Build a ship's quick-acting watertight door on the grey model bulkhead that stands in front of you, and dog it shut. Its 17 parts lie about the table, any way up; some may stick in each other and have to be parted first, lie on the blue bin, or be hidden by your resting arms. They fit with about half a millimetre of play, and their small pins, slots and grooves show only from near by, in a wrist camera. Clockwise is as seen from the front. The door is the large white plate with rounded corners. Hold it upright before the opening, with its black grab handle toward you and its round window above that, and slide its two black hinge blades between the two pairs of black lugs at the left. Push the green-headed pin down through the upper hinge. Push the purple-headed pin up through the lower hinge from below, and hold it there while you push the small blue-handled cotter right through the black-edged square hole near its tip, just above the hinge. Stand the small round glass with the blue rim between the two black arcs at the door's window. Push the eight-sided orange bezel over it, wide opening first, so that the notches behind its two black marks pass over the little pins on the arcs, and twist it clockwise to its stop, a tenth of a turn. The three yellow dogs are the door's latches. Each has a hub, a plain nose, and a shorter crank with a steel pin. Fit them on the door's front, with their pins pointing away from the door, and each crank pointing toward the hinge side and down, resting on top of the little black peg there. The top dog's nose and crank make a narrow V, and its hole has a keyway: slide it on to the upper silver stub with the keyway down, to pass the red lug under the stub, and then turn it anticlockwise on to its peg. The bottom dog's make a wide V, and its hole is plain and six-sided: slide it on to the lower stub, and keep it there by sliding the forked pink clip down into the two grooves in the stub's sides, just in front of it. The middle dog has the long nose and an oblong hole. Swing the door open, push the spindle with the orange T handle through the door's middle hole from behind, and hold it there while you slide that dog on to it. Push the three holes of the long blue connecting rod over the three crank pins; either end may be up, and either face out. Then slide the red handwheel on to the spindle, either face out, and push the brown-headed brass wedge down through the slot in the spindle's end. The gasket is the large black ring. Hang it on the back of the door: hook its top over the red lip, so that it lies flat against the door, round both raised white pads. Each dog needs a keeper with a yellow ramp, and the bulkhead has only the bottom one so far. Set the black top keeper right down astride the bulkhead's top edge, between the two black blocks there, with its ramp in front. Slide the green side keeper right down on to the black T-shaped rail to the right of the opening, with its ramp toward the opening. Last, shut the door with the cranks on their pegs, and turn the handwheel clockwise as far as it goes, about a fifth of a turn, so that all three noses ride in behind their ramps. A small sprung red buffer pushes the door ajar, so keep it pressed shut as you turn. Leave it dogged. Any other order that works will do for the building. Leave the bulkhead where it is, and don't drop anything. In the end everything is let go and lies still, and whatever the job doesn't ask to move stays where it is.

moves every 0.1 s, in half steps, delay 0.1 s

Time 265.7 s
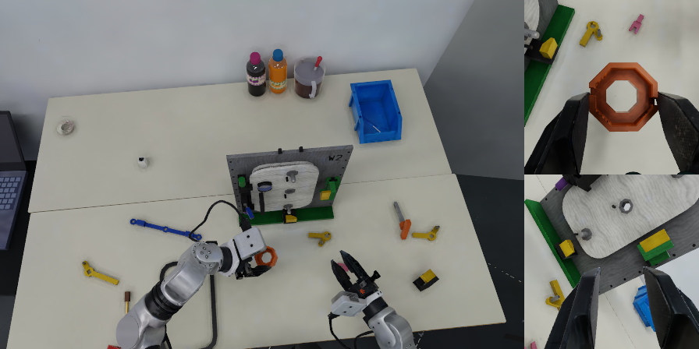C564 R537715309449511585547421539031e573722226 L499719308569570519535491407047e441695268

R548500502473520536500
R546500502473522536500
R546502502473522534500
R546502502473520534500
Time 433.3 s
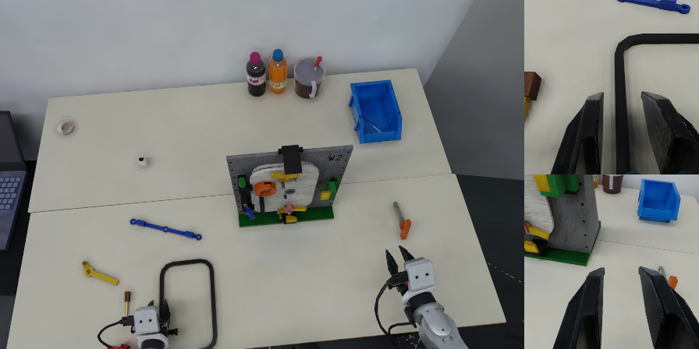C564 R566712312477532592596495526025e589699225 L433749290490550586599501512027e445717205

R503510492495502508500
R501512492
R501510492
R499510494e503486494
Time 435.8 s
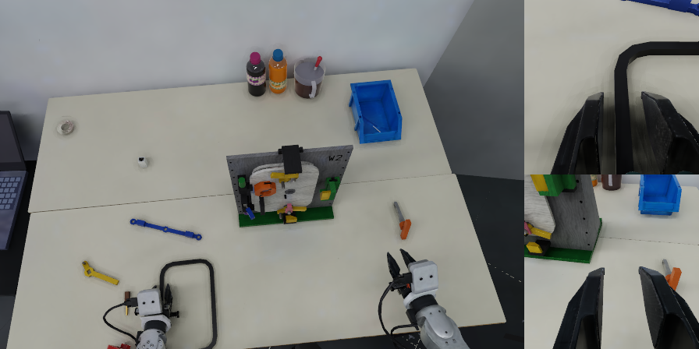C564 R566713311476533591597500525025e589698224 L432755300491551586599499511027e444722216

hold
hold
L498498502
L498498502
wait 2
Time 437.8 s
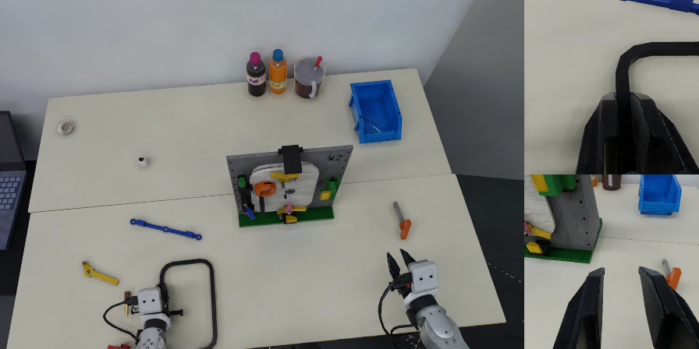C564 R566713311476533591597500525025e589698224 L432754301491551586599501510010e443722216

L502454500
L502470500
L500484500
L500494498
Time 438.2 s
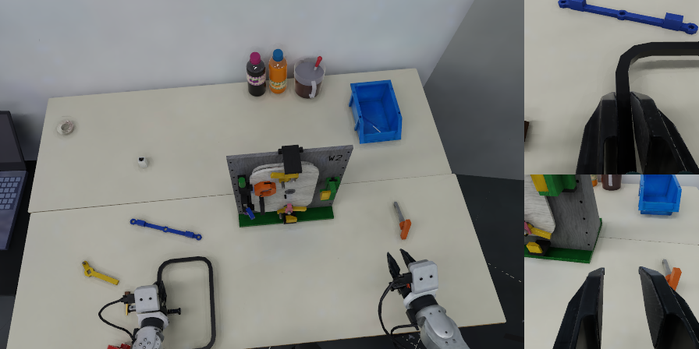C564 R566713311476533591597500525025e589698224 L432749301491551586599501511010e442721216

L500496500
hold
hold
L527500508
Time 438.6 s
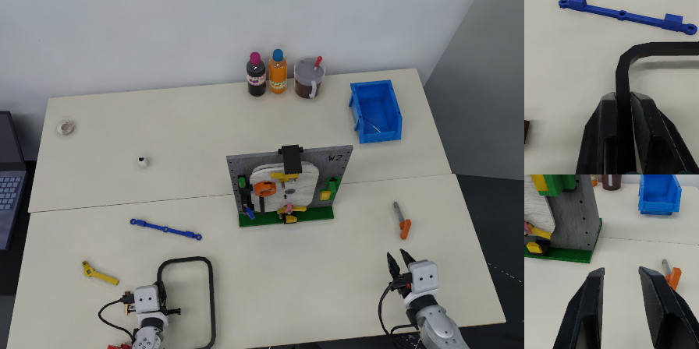C564 R566713311476533591597500525025e589698224 L432748301491551586599500511010e442721216

L557502515498496496491
L559502515
L567506512
L573508512498500498491
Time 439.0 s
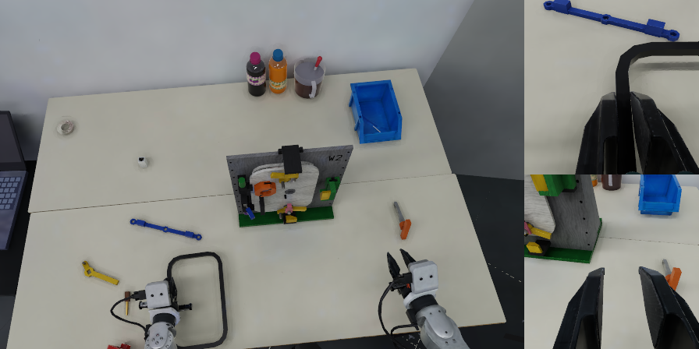C564 R566713311476533591597500525025e589698224 L439748303489551585599499513010e445724218

L569506512
L571502512498500498491
L575502513
L569500512
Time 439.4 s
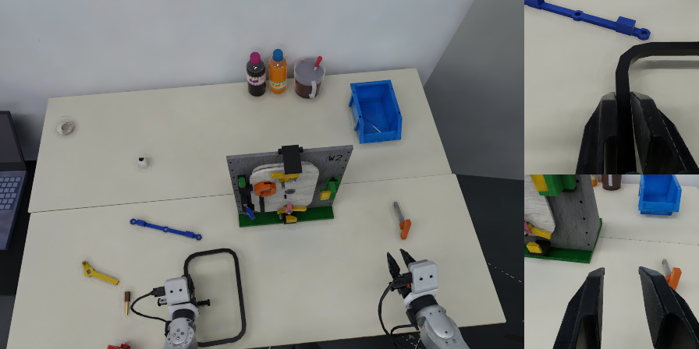C564 R566713311476533591597500525025e589698224 L450749305489552585599496515010e449727222

L571502510
L577500515502502502491
L571498514
L563498514503506506491
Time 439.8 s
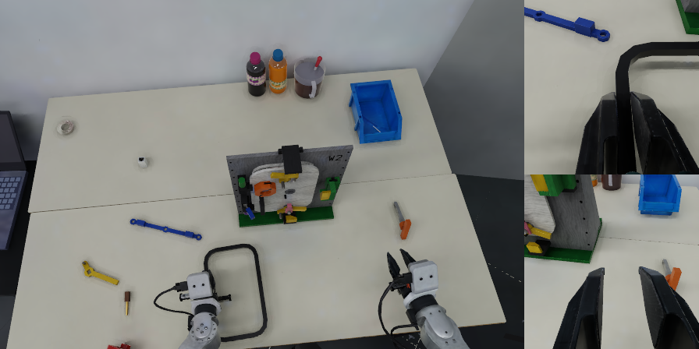C564 R566713311476533591597500525025e589698224 L462748308490552585599496515010e455731227

L557500515503506506491
L557500515501506506491
L549500512
L539500510502504504491
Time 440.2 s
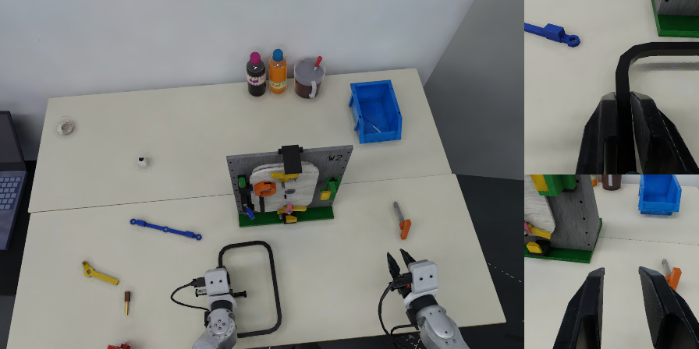C564 R566713311476533591597500525025e589698224 L471748311489550586599499513010e459733230

L530508505
L522512504
L520512506
L520514504
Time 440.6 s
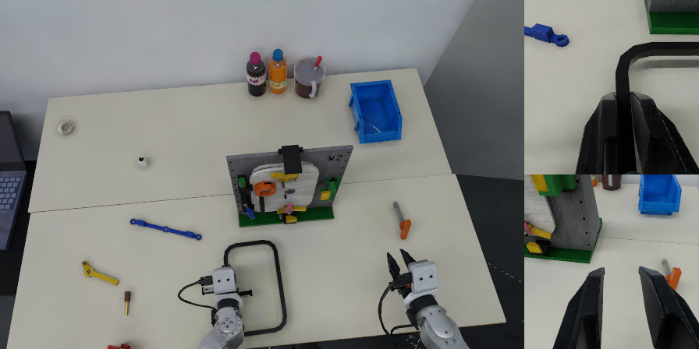C564 R566713311476533591597500525025e589698224 L473750311488550586599501513010e461733231

L520514504
L520514504504504500491
L518510504
L518502502
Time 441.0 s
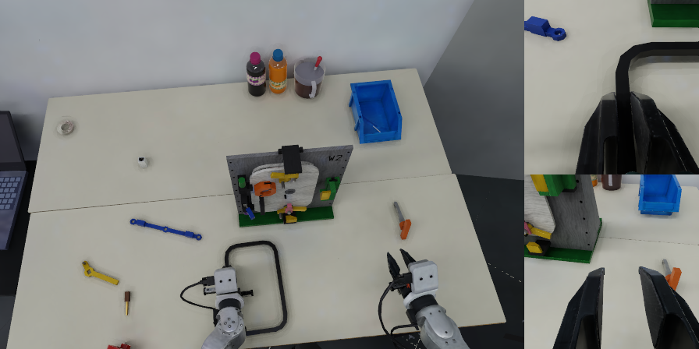C564 R566713311476533591597500525025e589698224 L473753312488549586599502513010e461733231

L516498501
L516498501
L514498501
L514498501
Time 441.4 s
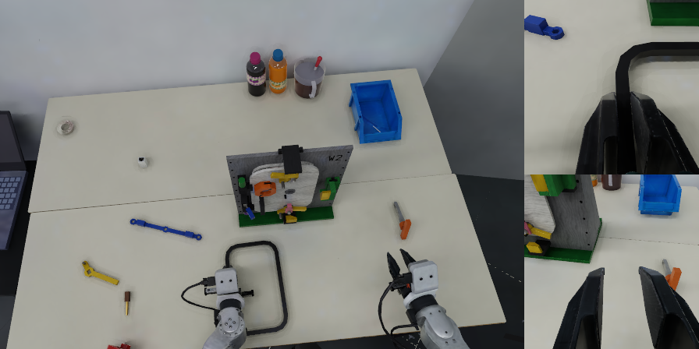C564 R566713311476533591597500525025e589698224 L474753312488549586599502513010e461733230

L512498501
L506498501
hold
hold
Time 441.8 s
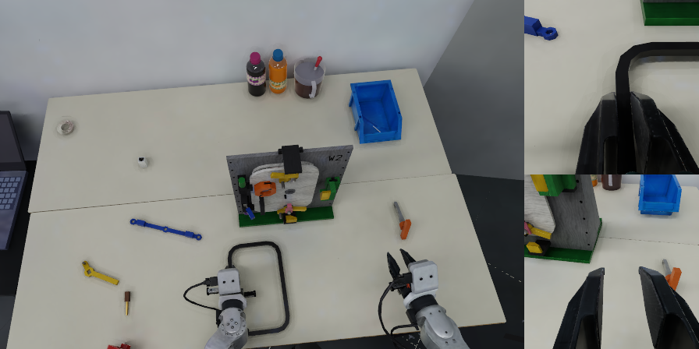C564 R566713311476533591597500525025e589698224 L475753312489549587599502512010e461733230

hold
L502504502
L502510502
L502514502
L500516500
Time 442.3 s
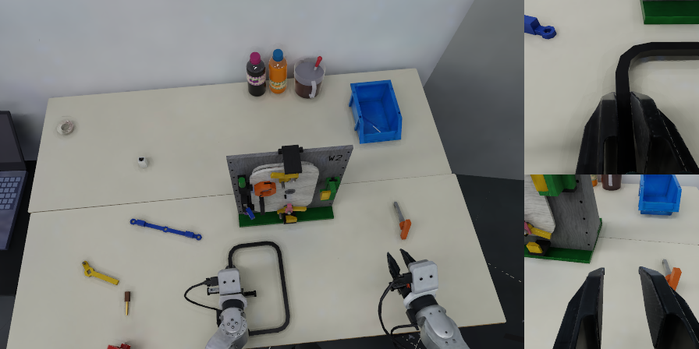C564 R566713311476533591597500525025e589698224 L475754312489548587599502512010e462733230

L500512500
L498510498
L496508496
L498506496
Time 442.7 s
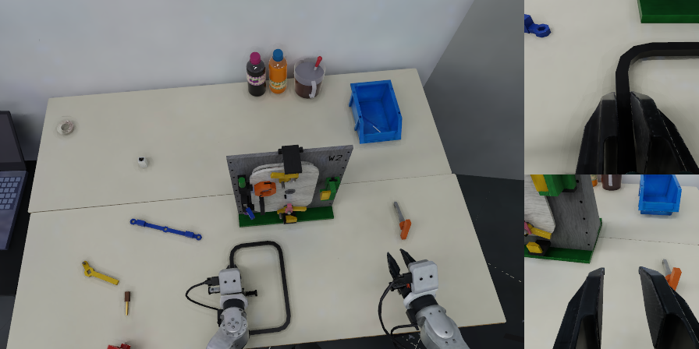C564 R566713311476533591597500525025e589698224 L476755312490548587599501511010e462733230

L498506496
L498506496
L498506498
L498506498
L500504498
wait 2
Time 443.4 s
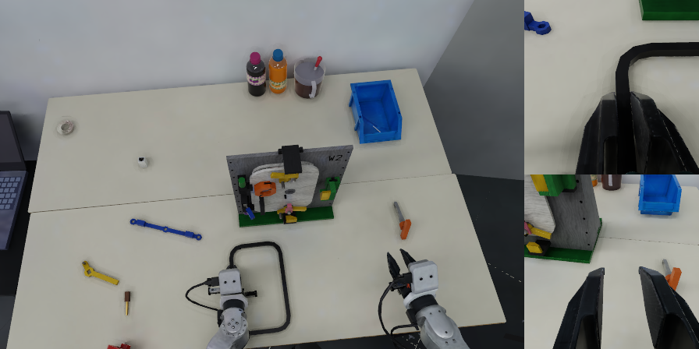C564 R566713311476533591597500525025e589698224 L476755312490548587599501511010e462733230

hold
L500500500500500500518
L500500500500500500518
L500498502502500500514
L500496504
L501482492
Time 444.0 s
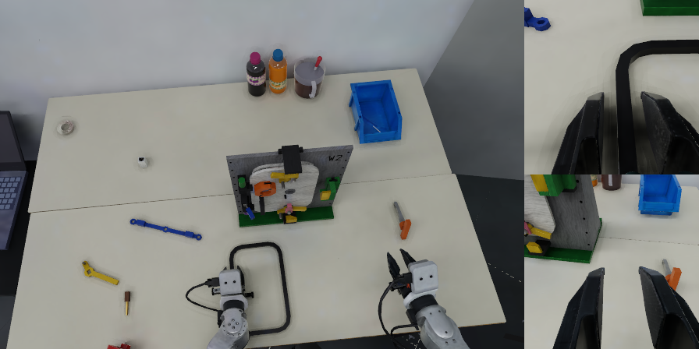C564 R566713311476533591597500525025e589698224 L476756312490549587599502511026e462733230

L502468482
L506456474
L506454472
L506470482
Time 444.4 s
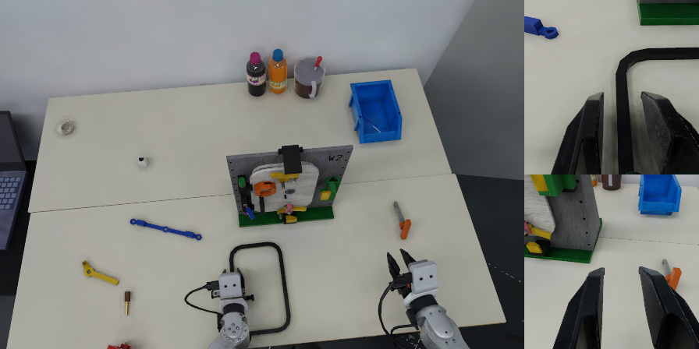C564 R566713311476533591597500525025e589698224 L476751309489548587599502512026e462733228

L505486492
L502498498
hold
hold
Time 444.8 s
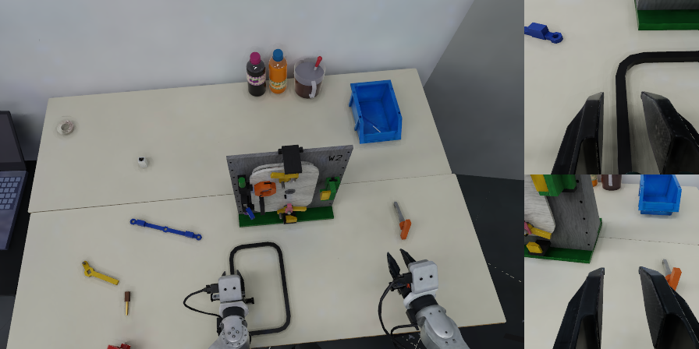C564 R566713311476533591597500525025e589698224 L476748307489548587599502511026e462733227

hold
hold
hold
hold
hold
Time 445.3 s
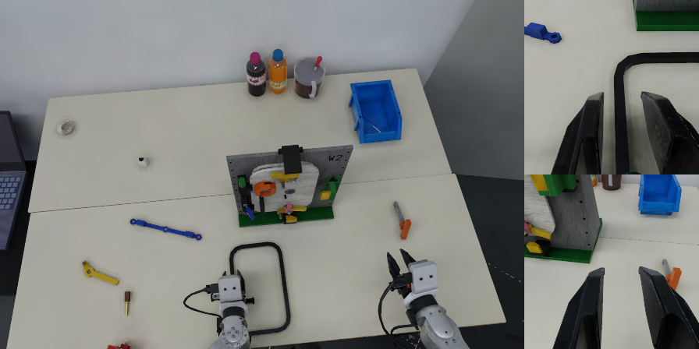C564 R566713311476533591597500525025e589698223 L477748307490548587599501511026e461733227

R493510493499488488500 L481486490
R487520487500478478500 L464470481500502498500
R481522490502472472500 L448456477504504498500
R476516496504472472500 L441448481506506499500
R482512498504478478500 L453456488506504499500
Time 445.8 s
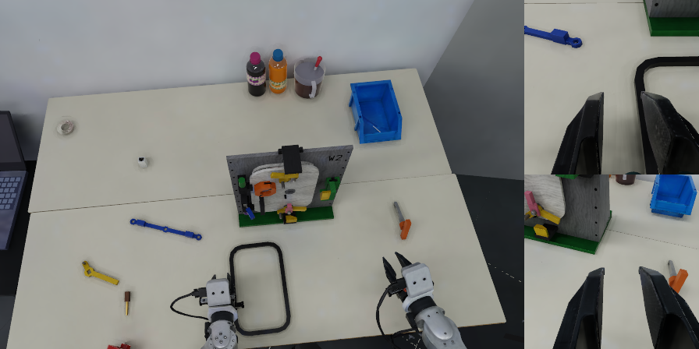C564 R564716309469536588592489537025e589697223 L469743304490547588599501511026e457732224

R480510498504478480500 L453456486506504499500
R478510498506476478500 L445454483506504499500
R480508498506480480500 L451460486506504501500
R480510498506478480500 L449456487508504499500e452466478
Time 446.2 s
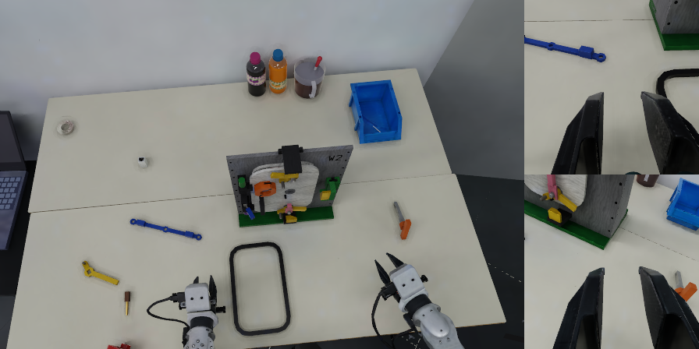C564 R560718308461538584584477549025e589695225 L461736301493544589600500508026e451728221

R478512498504476478500 L443454485506504499500e448456471
R480510500504478480500 L449456487506502499500
R480510498506478480500 L449450489510502497500
R478512498506476478500 L441448487510502499500
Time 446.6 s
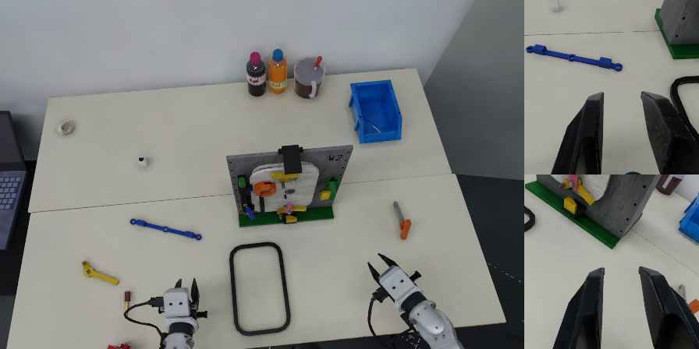C564 R556720308454541579572465560025e590694227 L452728298497542591600499504026e443721216

R482510498506480480500 L445454487508500501500
R480510498504478480500 L441450489508500501500e474456472
R478512498504476478500 L433448486508500499500e477450468
R482510500504480482500 L439454489508500501500
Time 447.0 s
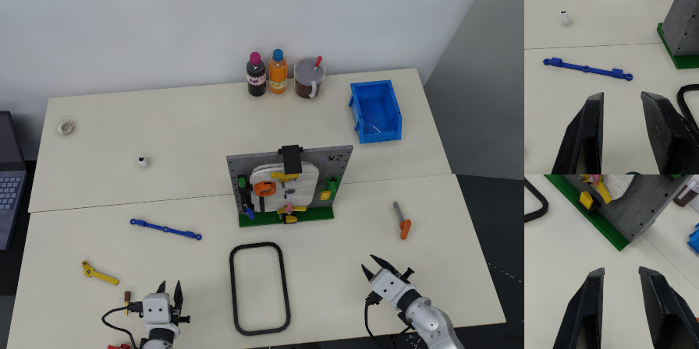C564 R552721308449545574560457567025e591693229 L445722296499539592600499501026e440716211

R480514498504478480500 L439450491510498499500
R476514498506474476500 L437448488510500501500
R472516498507468470500 L449460491506498501500
R470518495507468470500 L466476495504496500500
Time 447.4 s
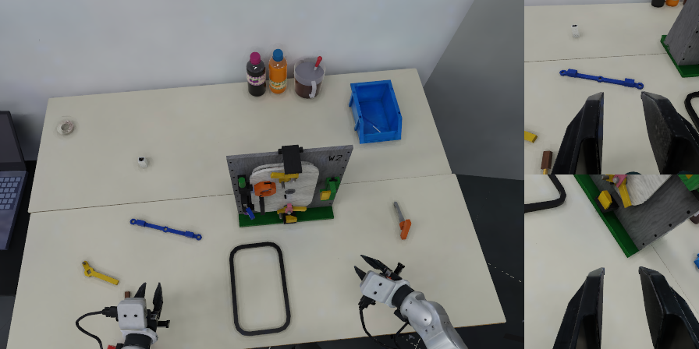C564 R548723307445550567542447574025e591690234 L437715294502535594600499499026e437710208

R472520496505468470500 L482488500
R472520496507468470500 L484494499
R474522494505468470500 L484496499
R474524494505468470500 L484496499
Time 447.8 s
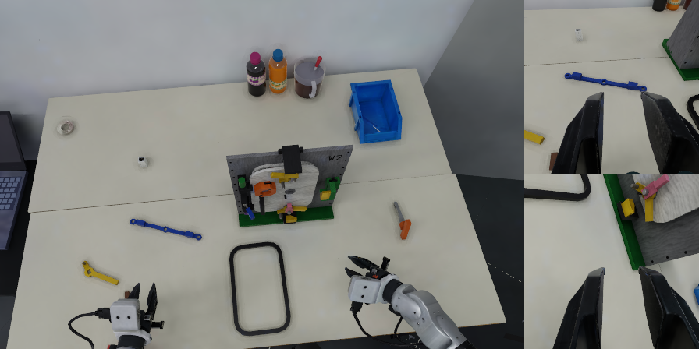C564 R543725307441557558516438577025e592687240 L435713293502534594600498499026e437709207

R474524494503468468500 L488494501
R475528492503468468500 L492496499
R479530492503470468500 L496498500e497488494
R477530492503470468500 Le497488494
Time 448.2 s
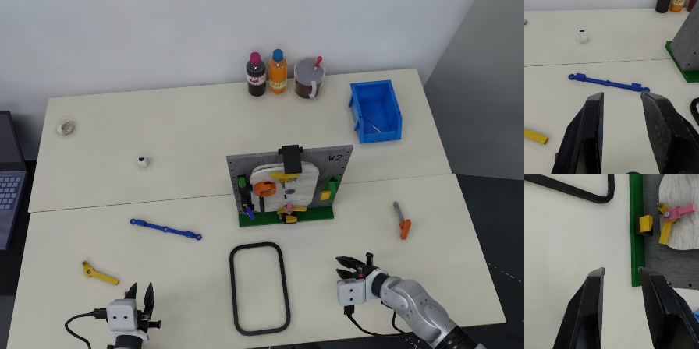C564 R537727307441565548489435575025e591687247 L434713293500534594600499500026e437709207

R475526492503468468500
R475526492503468466500
R475526492505468466500
R476524494505468466500
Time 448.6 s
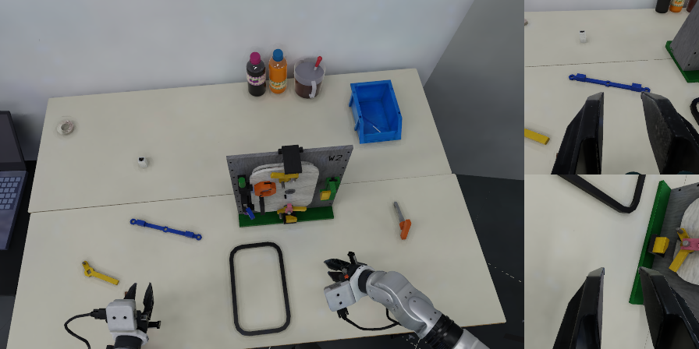C564 R531731306446575538459438567025e588692254 L434713293501534594600499500026e437707206

R476522496507468468500
R476520498507470468500
R478522500507470468500
R478520500507470466500
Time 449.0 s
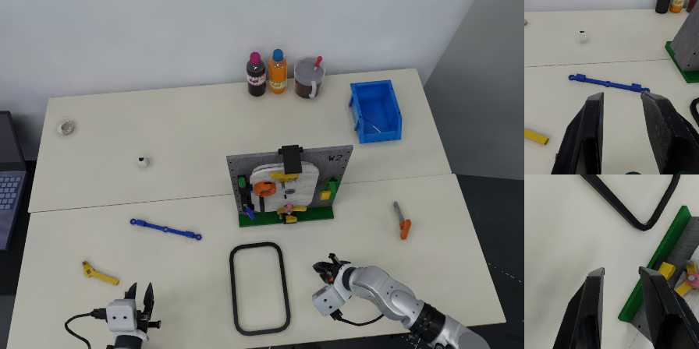C564 R526734305453583530437445554025e584695261 L434712293501534594600498500026e437707206

R476520500507468466500
R476518500507468468500
R476516502509468469500
R476516502509468467500 Le499490494
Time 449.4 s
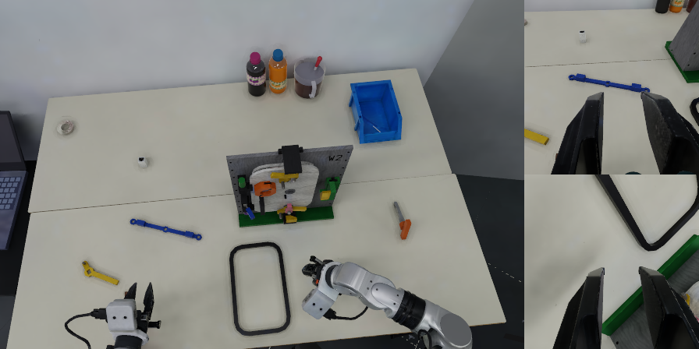C564 R521738304464590525418456537025e579698269 L434712293501534594600499500026e436707206

R476516502509468467500 Le499488494
R476516502509470469500
R476516502509468469500
R476514502509468469500
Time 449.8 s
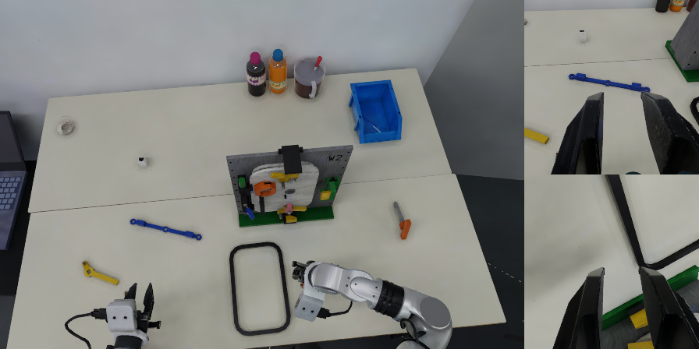C564 R517740303474594522407469520025e572698275 L434713293501534594600499500026e436706206

R486508505506480478500e469476529
R488506505506482480500e471472528
R486506505506482480500
R480508500504480482500
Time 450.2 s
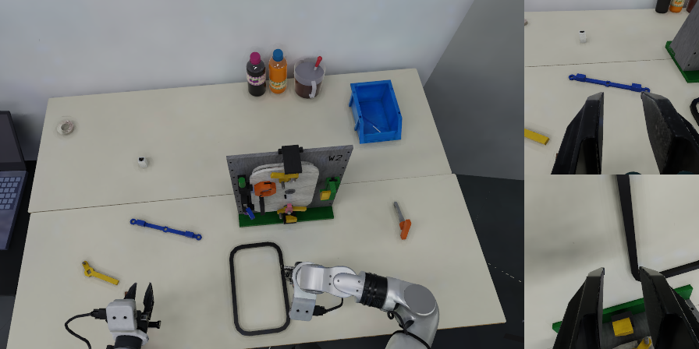C564 R513742304485596523401484503025e566696280 L434712293501534594600499500026e436706206

R490502503505488486500
R489500507505490488500
R485498507507486487500e472472518
R481498508507484487500e466468521
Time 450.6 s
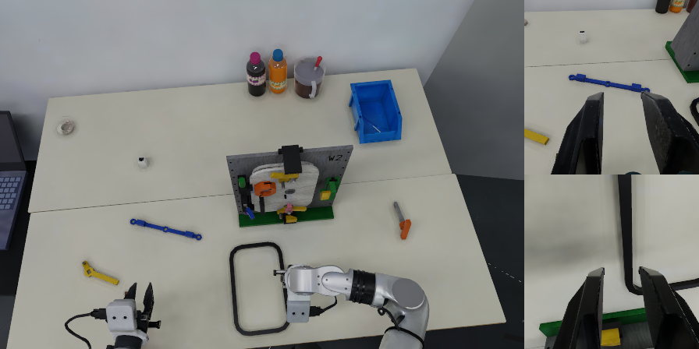C564 R511744303491597523400492495025e561695283 L434712293501534594600499500026e436706206

R484502505505484484500
R488504501501490490500
R493498505503496494500 Le498490496
R497494506 Le498490496
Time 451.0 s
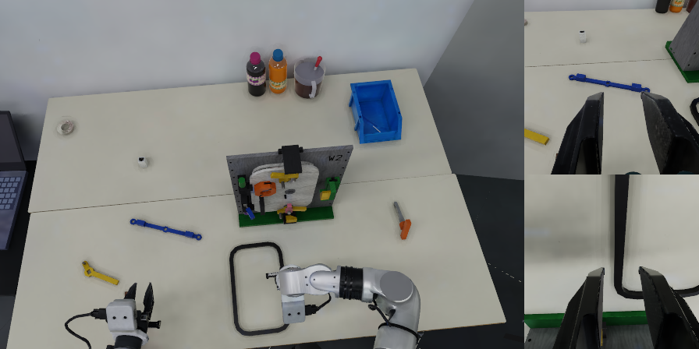C564 R509745303495597523401498488025e557692285 L434713293501534594600499500026e436706206

R495490506
R493490507
R493490507
R495492506
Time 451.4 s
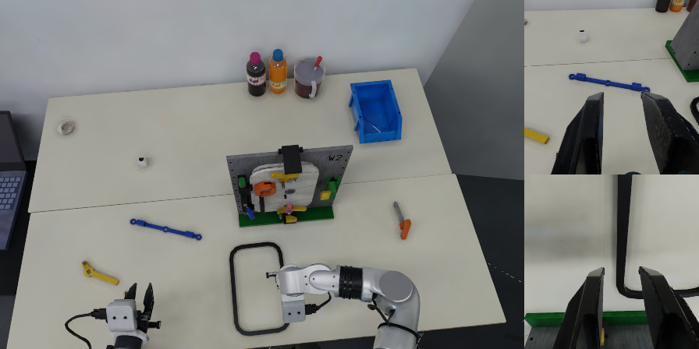C564 R509745303496597524401499488025e557692285 L434713293501534594600499500026e436705205

R498496502
hold
hold
hold
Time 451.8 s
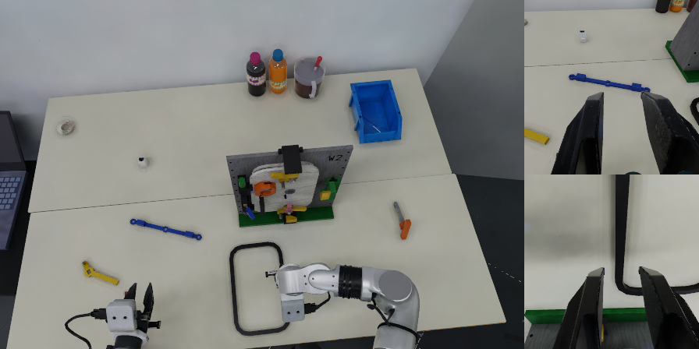C564 R509744304496597525401499488025e557692286 L434713293501534594600499500026e436705205

hold
R498512502
R497524506
R497536510502500498500
R501538512
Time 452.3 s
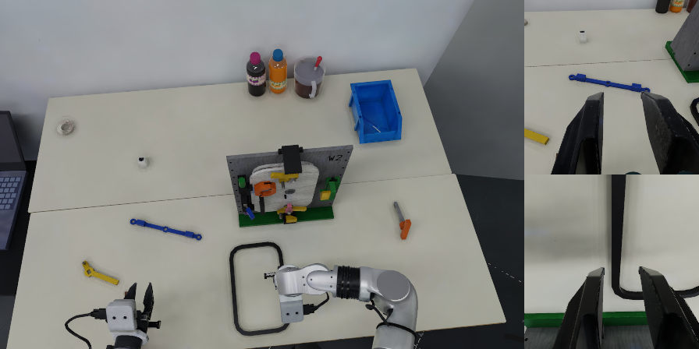C564 R508746304496597524401499487025e556693286 L434712293501534594600499500026e436705205

R501530510
R501526508e492498503
R501524506e492498503
R501522506502502498500
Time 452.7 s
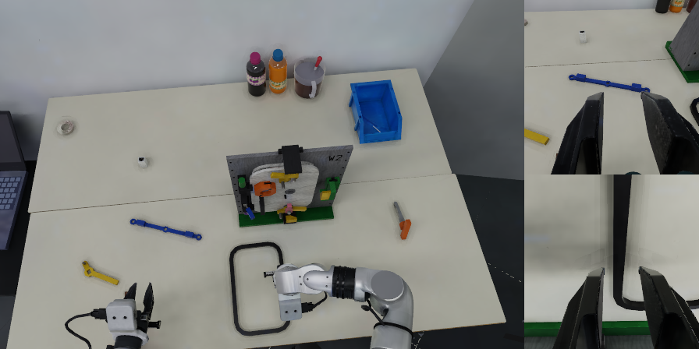C564 R508752306497597526401500488025e554694286 L434712293501534594600499500026e436705205

R499520506
R501518506
R503518506
R502518504
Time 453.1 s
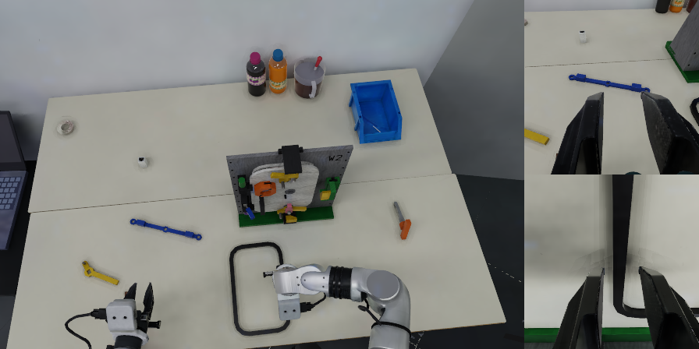C564 R508754306498597526401501488025e553695286 L434712293501534594600499500026e436705205

R500514502
R502510502
R502506500
R502504500
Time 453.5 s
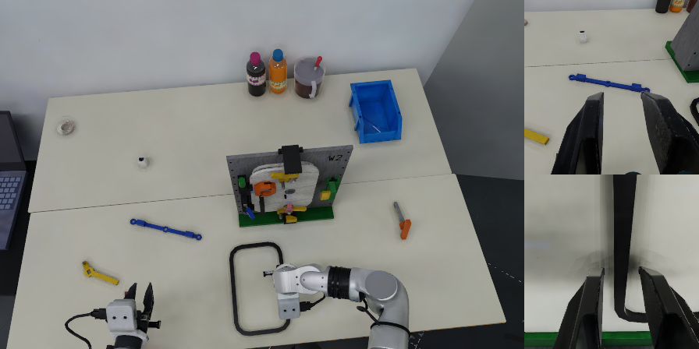C564 R508756307498596526401501489025e553696286 L434712293501534594600499500026e436705205

R502504500
R502504498
R502504498
hold
hold
